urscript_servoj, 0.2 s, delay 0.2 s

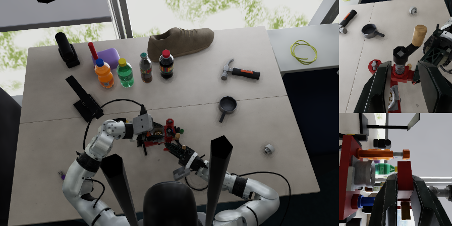R joints -34 -55 58 -26 -39 10 -12, 291 0 146, 62 79 2, -4 0 100, 12. L joints -79 61 -41 -1 -54 38 -57, 308 22 237, 11 -87 -48, -99 -7 -11, 29. Camera -27 12 1047, 44 -3 -90, -8 -100 -1
servoj([-0.5918, -0.9648, 1.0197, -0.4486, -0.6756, 0.1713, -0.2111]) # right
rq_move(218) # right
servoj([-1.3787, 1.0582, -0.7177, -0.0183, -0.9395, 0.6629, -0.9904]) # left
rq_move(166) # left

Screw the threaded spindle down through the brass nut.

rq_move(255) # right
servoj([-1.2502, 1.0532, -0.5670, -0.3422, -1.2259, 0.8414, -0.4838]) # left
rq_move(149) # left
